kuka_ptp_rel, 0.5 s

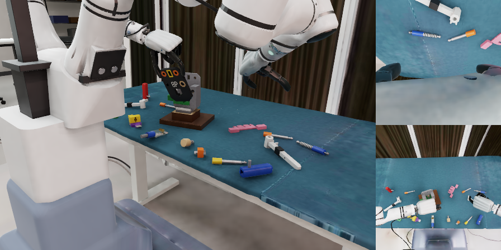R joints 0 -83 88 -90 -51 -53 -140, 409 -298 201, 52 -22 -82, 19 97 -13, 100, tips -15 71 142, -23 157 148, -24 69 86, -40 74 73, -55 78 62. L joints -70 -60 -3 -101 107 43 11, 348 22 204, 17 -16 -97, 8 -98 18, 91, tips -10 73 140, 1 154 150, 10 72 83, 28 75 80, 45 79 71. Camera -314 -648 377, 70 63 -35, 67 -74 0

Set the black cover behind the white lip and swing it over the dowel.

R: PTP_REL {A1 -5.04, A2 0.25, A3 1.05, A4 -3.09, A5 4.91, A6 -8.76, A7 -2.34}
R: GRIP(106.0)
L: PTP_REL {A1 -6.07, A2 -0.79, A3 2.63, A4 6.07, A5 -1.28, A6 -4.91, A7 -13.82}
L: GRIP(46.6)
